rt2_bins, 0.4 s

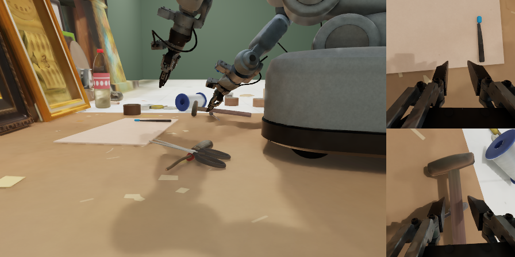R 330 -371 40, 62 -41 -68, 4 -84 54, 36. L 408 -35 161, 41 -11 -90, 9 -98 16, 29. Camera -32 979 215, 30 -93 -19, -95 -31 0

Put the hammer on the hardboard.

0 128 122 118 128 129 129 255 128 128 128 128 128 128 179
